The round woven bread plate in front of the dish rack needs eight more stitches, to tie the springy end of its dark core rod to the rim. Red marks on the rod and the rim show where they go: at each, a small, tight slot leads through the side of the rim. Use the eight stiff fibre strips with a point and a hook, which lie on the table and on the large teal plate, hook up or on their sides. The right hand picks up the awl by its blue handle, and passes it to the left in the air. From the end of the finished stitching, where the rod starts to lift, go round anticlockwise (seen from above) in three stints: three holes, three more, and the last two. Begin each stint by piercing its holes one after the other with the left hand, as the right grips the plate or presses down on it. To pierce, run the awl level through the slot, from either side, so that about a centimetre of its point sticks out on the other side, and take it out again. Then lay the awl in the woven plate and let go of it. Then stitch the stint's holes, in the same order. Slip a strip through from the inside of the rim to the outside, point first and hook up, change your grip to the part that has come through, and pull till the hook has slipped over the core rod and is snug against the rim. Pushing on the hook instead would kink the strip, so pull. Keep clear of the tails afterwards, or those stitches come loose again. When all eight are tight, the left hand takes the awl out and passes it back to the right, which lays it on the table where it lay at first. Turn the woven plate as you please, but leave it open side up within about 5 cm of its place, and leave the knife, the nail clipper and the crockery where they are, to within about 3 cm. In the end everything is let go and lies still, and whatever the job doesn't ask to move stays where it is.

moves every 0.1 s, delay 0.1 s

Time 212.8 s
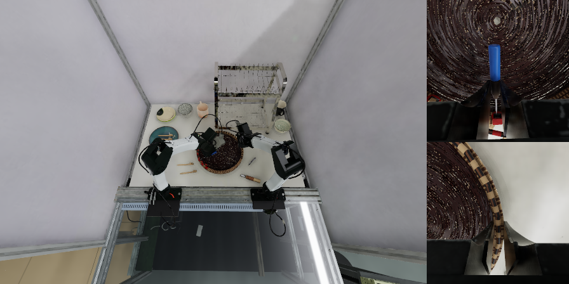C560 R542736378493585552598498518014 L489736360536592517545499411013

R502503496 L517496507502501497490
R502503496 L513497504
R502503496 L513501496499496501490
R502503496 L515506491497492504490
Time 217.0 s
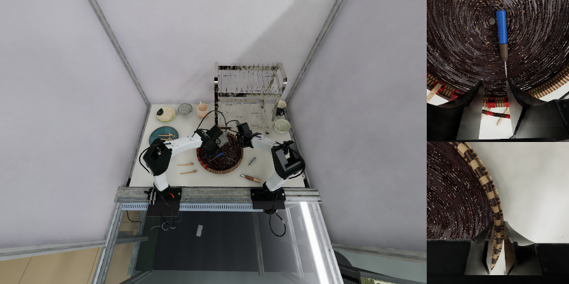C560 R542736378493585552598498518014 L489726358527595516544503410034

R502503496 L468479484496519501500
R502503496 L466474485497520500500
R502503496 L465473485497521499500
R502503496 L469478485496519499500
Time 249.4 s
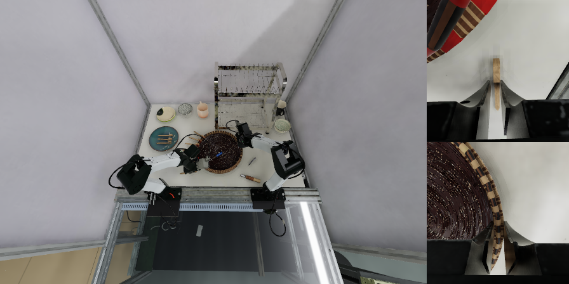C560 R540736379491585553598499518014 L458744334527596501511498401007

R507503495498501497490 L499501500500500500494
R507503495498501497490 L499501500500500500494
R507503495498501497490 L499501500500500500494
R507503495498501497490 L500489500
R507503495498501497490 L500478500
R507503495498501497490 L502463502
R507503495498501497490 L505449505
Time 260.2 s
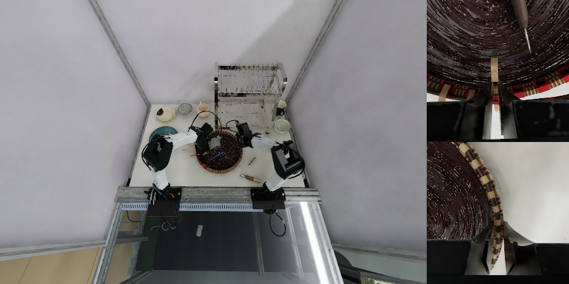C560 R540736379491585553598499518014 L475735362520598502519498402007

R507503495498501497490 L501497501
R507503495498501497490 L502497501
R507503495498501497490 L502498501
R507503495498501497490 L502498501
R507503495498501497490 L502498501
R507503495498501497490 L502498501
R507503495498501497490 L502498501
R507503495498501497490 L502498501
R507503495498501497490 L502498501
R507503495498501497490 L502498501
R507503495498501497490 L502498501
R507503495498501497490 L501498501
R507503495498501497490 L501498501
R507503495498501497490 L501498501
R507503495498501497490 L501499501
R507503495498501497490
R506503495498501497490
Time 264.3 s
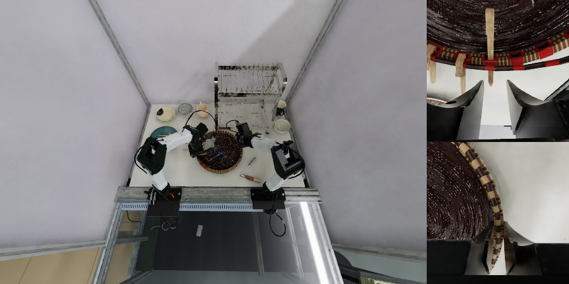C560 R540736379491584553598499518014 L463731358509600500521498402034

R506503495498501497490 L495514501
R506503495498501497490 L494514501
R506503495498501497490 L494512501
R506503495498501497490 L494510500
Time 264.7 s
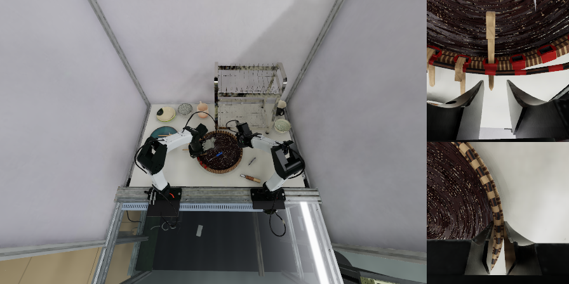C560 R540736379491584553598499518014 L463732359510600501521499402034

R506503495498501497490 L494509500
R506503495498501497490 L494508499
R506503495498501497490 L493508499498500502500
R506503495498501497490 L493508499498500503500
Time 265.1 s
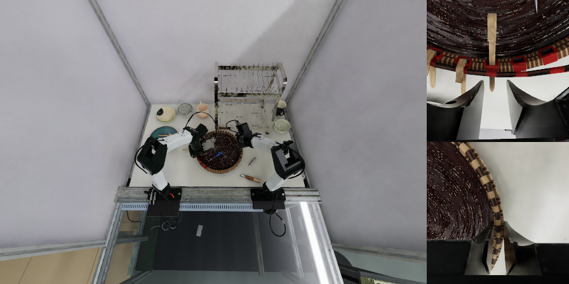C560 R540736379491584553598499518014 L463733359510600501521499402034

R506503495498501497490 L494507499
R506503495498501497490 L496505499
R506503495498501497490 L498502499
R506503495498501497490
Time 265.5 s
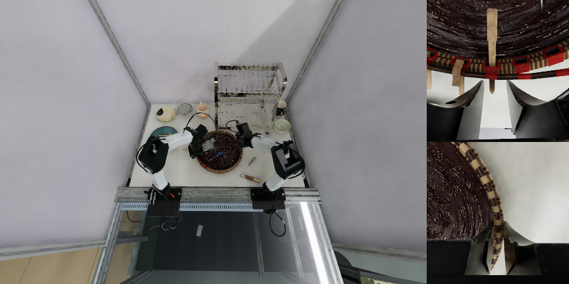C560 R540736379491584553598499518014 L461735359507600500521498402034

R506503495498501497490
R506503495498501497490
R506503495498501497490
R506503495498501497490 L500499501500500499467
R506503495498501497490 L500499501500500499467
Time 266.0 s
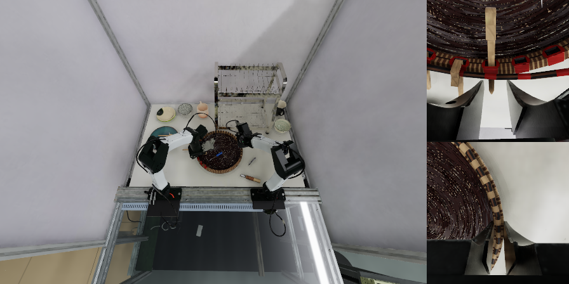C560 R540736379491584553598499518014 L461735359507600500521498402028

R506503495498501497490 L500499501500500499478
R506503496498501497490 L502499498500500499494
R506503495498501497490 L502499498500501499494
R506503495498501497490 L502499498500500499494
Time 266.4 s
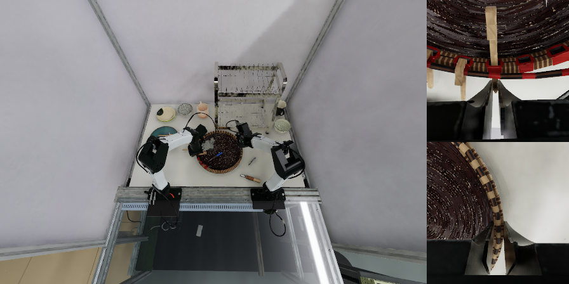C560 R540736379491584553598499518014 L461735359507600500521499402007

R506503495498501497490 L498499499500501498494
R506503495498501497490 L495499500500501497494
R506503495498501497490 L492499499501501494494
R506503495498501497490 L488500498501500493494
R506503495498501497490 L484500498502500493494
R506503495498501497490 L483500498502500494494
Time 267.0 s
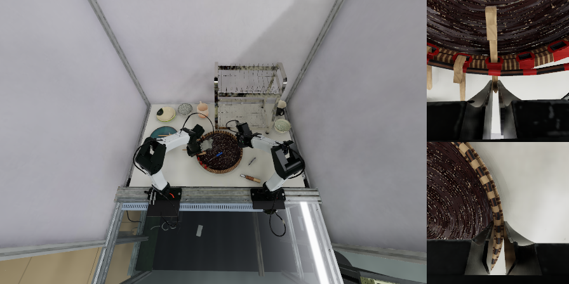C560 R540736379491584553598499518014 L458735359514599501521498402007

R506503495498501497490 L483500497502501495494
R506503495498501497490 L482500496502501495494
R506503495498501497490 L481500496502501496494
R506503495498501497490 L481500496501501497494
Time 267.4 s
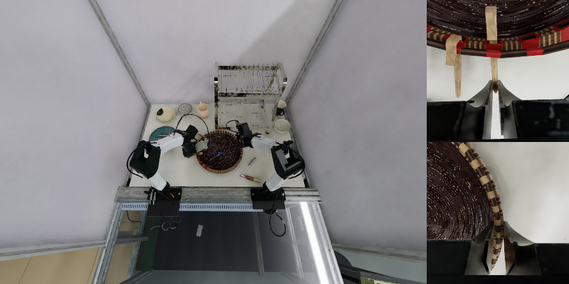C560 R540736379491584553598499518014 L453736358520598502521498402007

R506503495498501497490 L487500498
R506503495498501497490 L489499498
R506503495498501497490 L490499498
R506503495498501497490 L488498497
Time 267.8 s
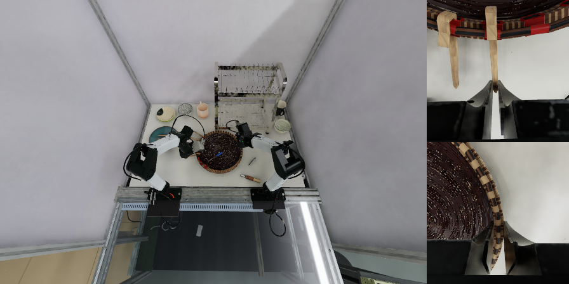C560 R540736379491584553598499518014 L449736357521598502520498402007

R506503495498501497490 L489498497
R506503495498501497490 L488499497
R506503495498501497490 L487500497
R506503496498501497490 L486500497
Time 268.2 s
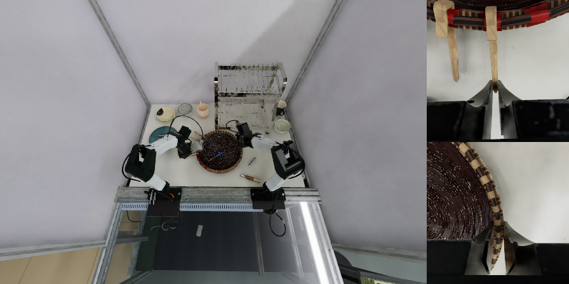C560 R540736379491584553598499518014 L448736357523597503519498402007

R506503495498501497490 L488499497
R506503495498501497490 L488499497
R506503495498501497490 L488498496499499503494
R506503495498501497490 L488498496499498504494
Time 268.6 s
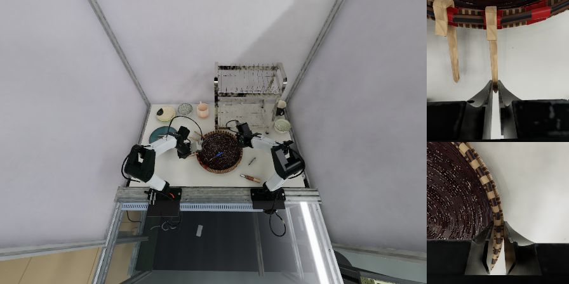C560 R540736379491584553598499518014 L448737357525597503518498402007

R506503495498501497490 L488498496499498504494
R506503495498501497490 L488498496499498504494
R506503495498501497490 L489498496499498504494
R506503495498501497490 L489499495499498504494
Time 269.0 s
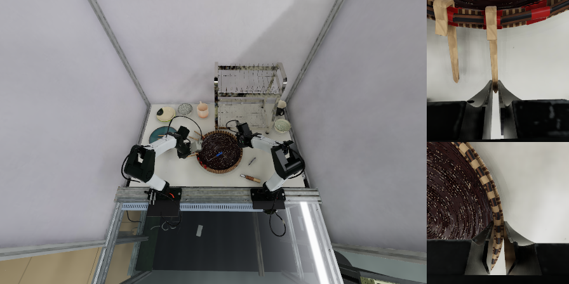C560 R540736379491585553598500518014 L448736358526597504518499402007

R506503496498500497490 L490500495499499504494
R506503496498500497490 L490500495498499504494
R506503496498500497490 L490500495498499504494
R506502496498500497490 L490500495498498504494
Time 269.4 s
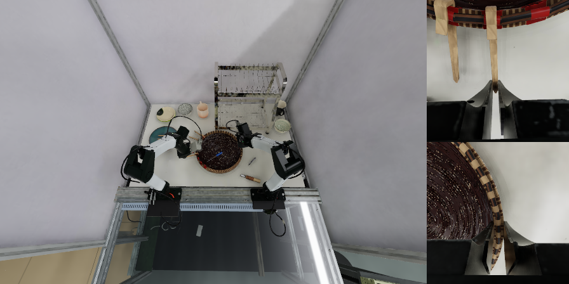C560 R540736379491585553598500518014 L448736358526596504518499402007

R506503496498500497490 L492500495498498504514
R506503496498500497490 L493500496498498504508
R506503496498500497490 L495500497498498504520
R506503496498500497490 L502499501499499502511
R506502496498500497490 L506490503500500500509
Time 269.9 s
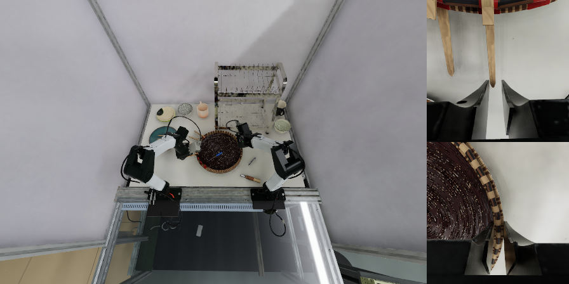C560 R540736379491585553598500518014 L444736356521598502520498402022

R506502496498500497490 L508481504
R506502496498500497490 L507473507
R506503496498500497490 L508467511503500498500
R506503496498500497490 L496472520503502497500
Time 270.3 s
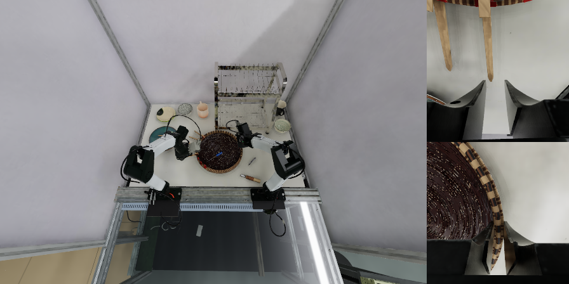C560 R540736379491585553598500518014 L444732356520598501520497402027

R506503496498500497490 L484479527503504497500
R506502496498500497490 L482487526502504497500
R506503496498500497490 L481492528501507496500
R506502496498500497490 L483497530500510495500
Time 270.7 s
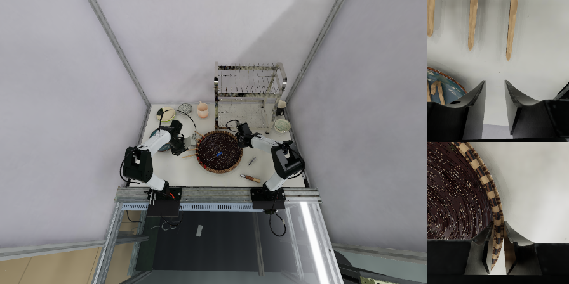C560 R540736379491585553598500518014 L436727362519598503521499402027

R506503496498500497490 L483497532500510495500
R506503496498500497490 L480497535501510494500
R506503496498500497490 L481496535501512494500
R506502496498500497490 L483496534501511493500
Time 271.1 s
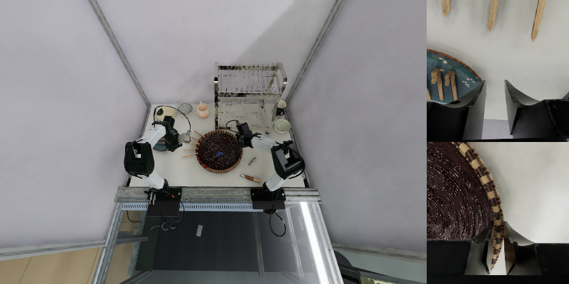C560 R540736379491585553598500518014 L426727371520598501516498401027

R506503496498500497490 L481497535501511493500
R506503496498500497490 L482498533501511493500
R506502496498500497490 L484498531501511493500
R506503496498500497490 L493498524501509494500
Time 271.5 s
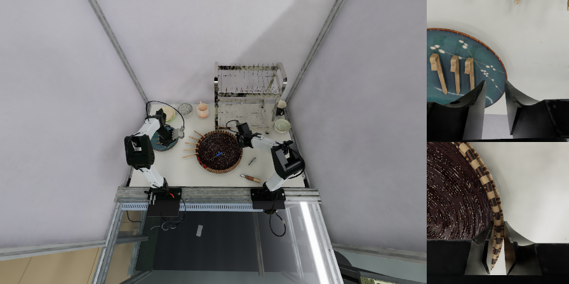C560 R540736379491585553598500518014 L417726380522598500510498400027

R506503496498500497490 L496498520501508494505
R506502496498500497490 L499498518501507494505
R506503496498500497490 L498499519501506494500
R506503496498500497490 L498500519501504494500
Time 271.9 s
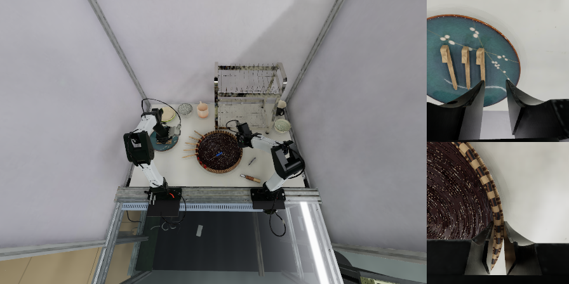C560 R540736379491585553598500518014 L412726384522597499504498400032

R506502496498500497490 L500500517501504494500
R506503496498500497490 L503500515501504494500
R506503496498500497490 L503500515501503494500
R506503496498500497490 L503500514501503494500
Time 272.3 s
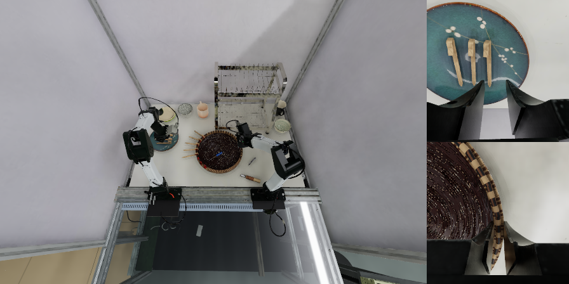C560 R540736379491585553598500518014 L409726387523597499502498400032

R506503496498500497490 L503500515501503494500
R506503496498500497490 L505501513501502494500
R506503496498500497490 L507501512501502495500
R506503496498500497490 L509501510501502495500
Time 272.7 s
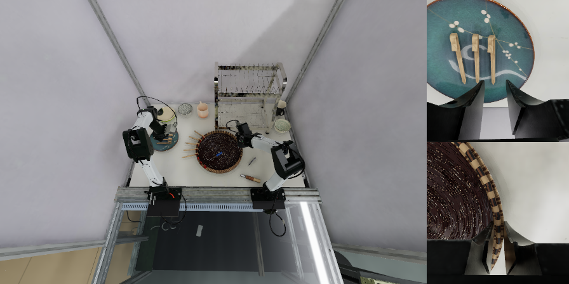C560 R540736379491585553598500518014 L408726388524597498501498400032

R506502496498500497490 L510501509501501495500
R506503496498500497490 L510500510501501495500
R506503496498500497490 L510500510501501495500
R506503496498500497490 L509501508501501495500
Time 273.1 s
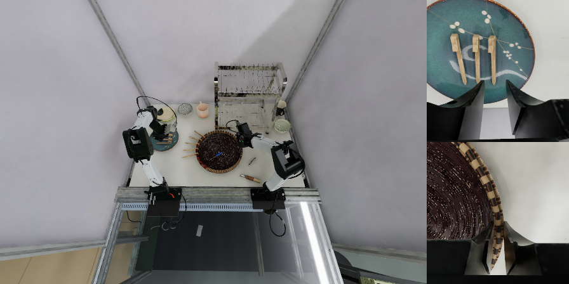C560 R540736379491585553598500518014 L408726389525597498500498400032

R506503496498500497490 L508501505500501496500
R506503496498500497490 L506500502
R506503496498500497490 L503499501
R506503496498500497490
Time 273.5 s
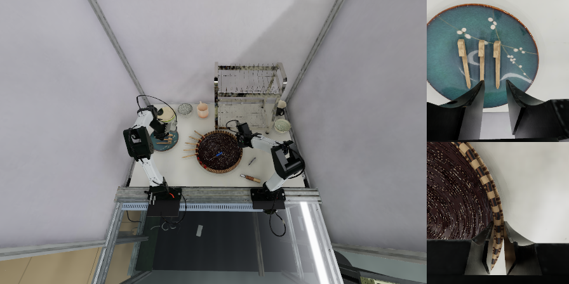C560 R540736379491585553598500518014 L410726391529596499500498400032

R506503496498500497490
R506503496498500497490
R506503496498500497490
R506503496498500497490 L501510499500500501495
R506503496498500497490 L502520498500501501495
R506503496498500497490 L502520498
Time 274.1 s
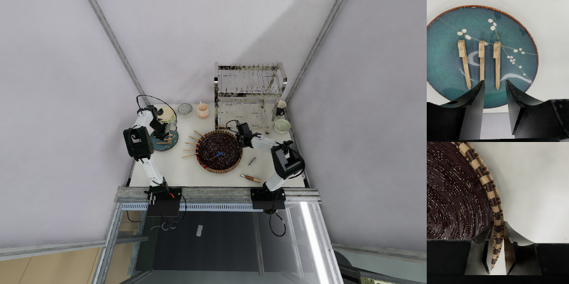C560 R540736379491585553598500518014 L410727391529596498500498400028

R506503496498500497490 L503525497
R506503496498500497490 L502524500
R506502496498500497490 L502522500
R506503496498500497490 L501521500
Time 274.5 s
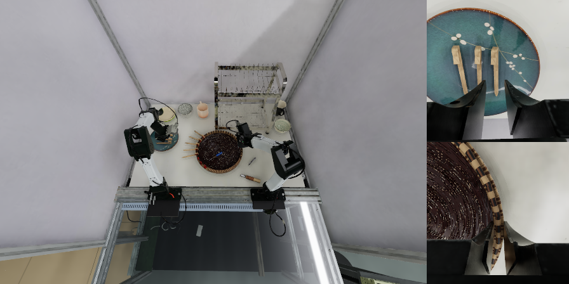C560 R540736379491584553598500518014 L411732389529596497499498400027

R506503496498500497490 L500520501
R506503496498500497490 L500517500
R506502496498500497490 L500517499
R506503496498500497490 L500517498
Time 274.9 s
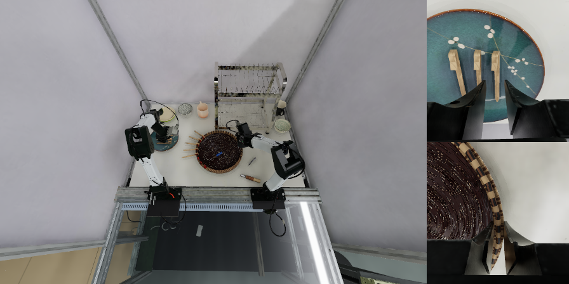C560 R540736379491585553598500518014 L411735390529596498499498400027

R506503496498500497490 L501516498
R506503496498500497490 L501517498
R506503496498500497490 L500517498
R506502496498500497490 L500517498
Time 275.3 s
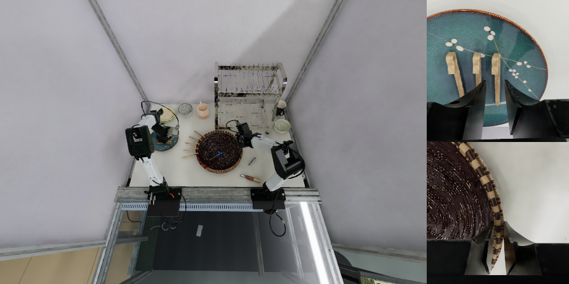C560 R540736379491584553598500518014 L411737390529596499499499400027

R506503496498500497490 L500515497
R506503496498500497490 L500512498
R506503496498500497490 L500510498
R506503496498500497490 L500509497
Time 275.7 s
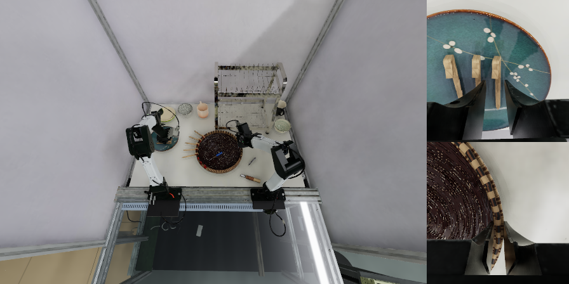C560 R540736379491584553598500518014 L411739390529596499499499400027

R506503496498500497490 L500509497
R506503496498500497490 L501509496
R506503496498500497490 L500507497
R506503496498500497490 L500504498
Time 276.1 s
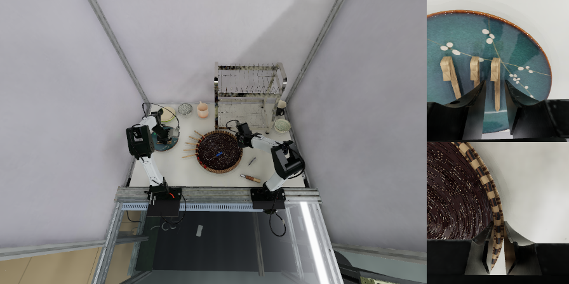C560 R540736379491584553598500518014 L411740389529596498499498400027

R506503496498500497490
R506503496498500497490
R506503496498500497490 L499501500500500501493
R506503496498500497490 L500501500500500501493
R506503496498500497490 L500501501501500501475
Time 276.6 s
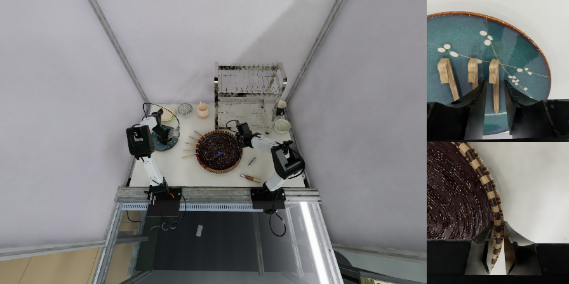C560 R540736379491584553598500518014 L411741390529596498499498400021

R506503496498500497490 L499501500500500501479
R506503496498500497490 L499500500500500501488
R506503496498500497490 L499500500500500501494
R506503496498500497490 L499500500500500501494
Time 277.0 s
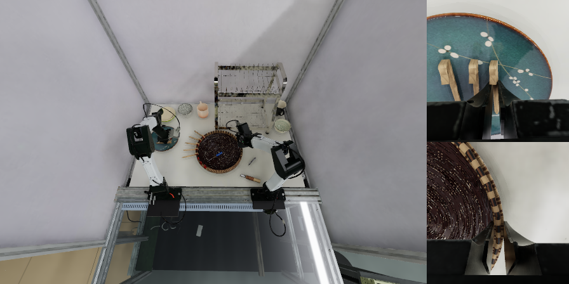C560 R540736379491584553598500518014 L411741390529596498499499400007

R506503496498500497490 L499500500500500501494
R506503496498500497490 L499489500
R506503496498500497490 L498478499
R506503496498500497490 L499465499
R506503496498500497490 L499452499
R506503496498500497490 L512448498502498500494
R506503496498500497490 L525449494502495499494
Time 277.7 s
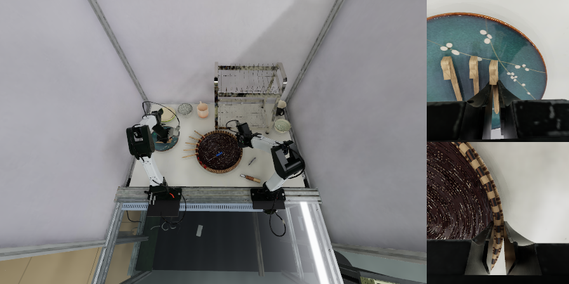C560 R540736379491584553598500518014 L411736390528596497499497400007

R506503496498500497490 L524459491502495499494
R506503496498500497490 L531468490501494499494
R506503496498500497490 L533475488501491498494
R506503496498500497490 L538479486501490498494
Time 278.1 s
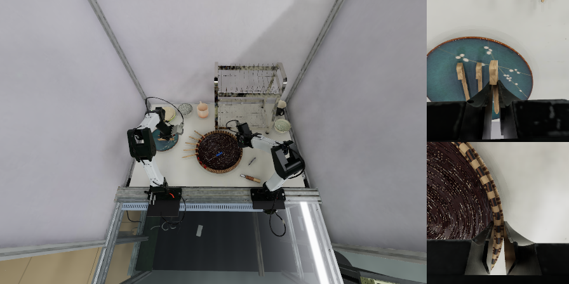C560 R540736379491584553598500518014 L421728388528596498501498400007

R506503496498500497490 L543479485501490497494
R506503496498500497490 L545478489503489497494
R506503496498500497490 L542479492504488497494
R506503496498500497490 L543480492504487496494
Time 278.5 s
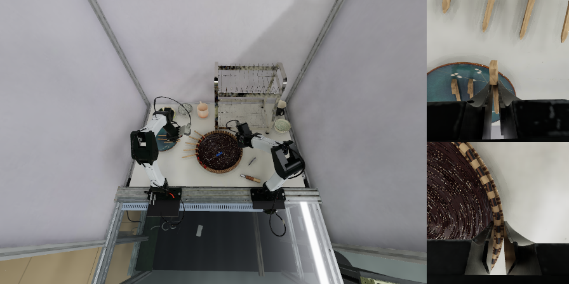C560 R540736379491584553598500518014 L434726382527596498506496400007

R506503496498500497490 L543480492504487496494
R506503496498500497490 L542480493504487496494
R506503496498500497490 L543480493504487496494
R506503496498500497490 L543480493504487496494
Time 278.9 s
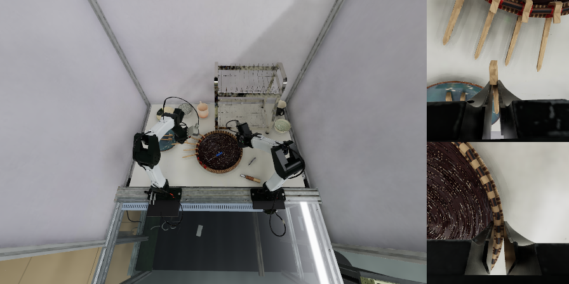C560 R540736379491584553598500518014 L446724378528596499513495401007

R506502496498500497490 L541480494504487497494
R506503496498500497490 L541480494505487497494
R506503496498500497490 L541479495505487497494
R506503496498500497490 L541478497506487497494
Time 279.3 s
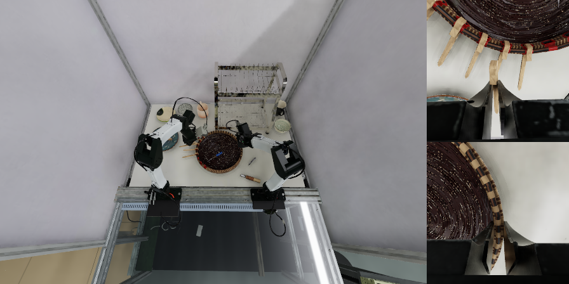C560 R540736379491584553598500518014 L461723373528596500521494402007

R506503496498500497490 L542476499506487496494
R506503496498500497490 L544474501507487495494
R506503496498500497490 L545472504507487495494
R506503496498500497490 L547474505507487495494
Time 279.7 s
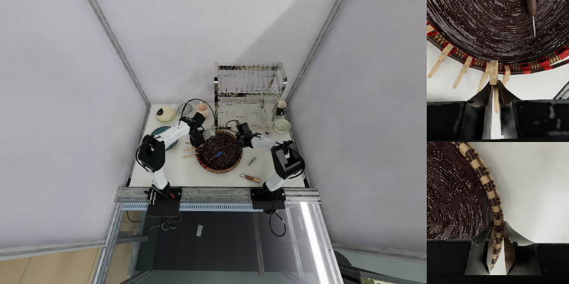C560 R540736379491584553598500518014 L473720368528596503528495404007

R506503496498500497490 L548477504506487495494
R506503496498500497490 L545483503505487496494
R506503496498500497490 L544492502504487496494
R506503496498500497490 L544498502504487496494
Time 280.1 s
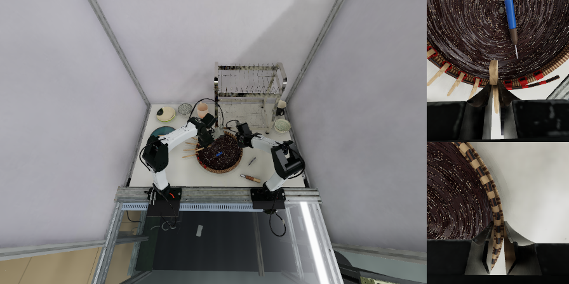C560 R540736379491584553598500518014 L486718364528596507535497406007

R506503496498500497490 L534511506505489496494
R506503496498500497490 L524519510505492496494
R506503496498500497490 L515521513505493495494
R506503496498500497490 L508517513505495496494
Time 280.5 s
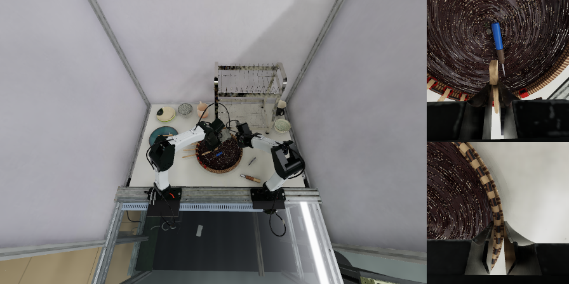C560 R540736379491584553598500518014 L494724362528595509540497408007

R506503496498500497490 L505515512504496496494
R506503496498500497490 L504511511505497496494
R506503496498500497490 L502510510505498496494
R506503496498500497490 L501508509504498497494
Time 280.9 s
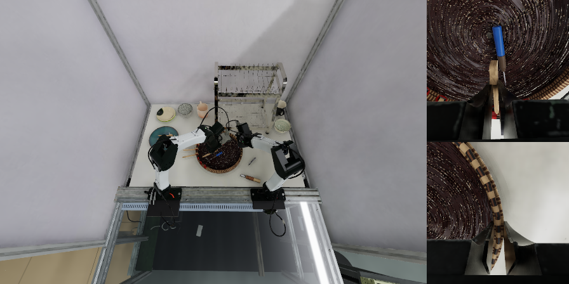C560 R540736379491584553598500518014 L494731361528595509541497409007

R506503496498500497490 L501504510504498497494
R506503496498500497490 L501500510504498497494
R506503496498500497490 L498500509504498497494
R506503496498500497490 L496501508503498498494
